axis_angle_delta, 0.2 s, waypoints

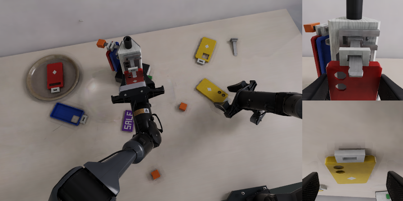R 366 -314 32, 51 39 -77, -58 81 2, 79. L 464 -7 133, 99 -1 -14, -1 -100 0, 59. Camera 116 11 764, 37 -8 -92, -21 -98 0

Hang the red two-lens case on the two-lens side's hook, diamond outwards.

right position: 0.9 0.3 -0.5; rotation: -0.36 -0.82 0.45 0.9; gripper: 8.0
left position: 0.9 -0.1 0.1; rotation: 0.56 -0.40 -0.72 0.5; gripper: 1.8
